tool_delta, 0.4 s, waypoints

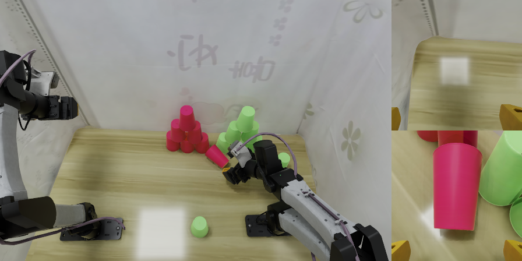R 131 797 364, -54 68 50, 67 -1 74, 71. L -404 550 419, -1 87 49, 100 -1 4, 74. Camera 860, 0 84 54, 100 0 0

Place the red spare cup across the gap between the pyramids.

R500497544496499505497 L500500500500500500501
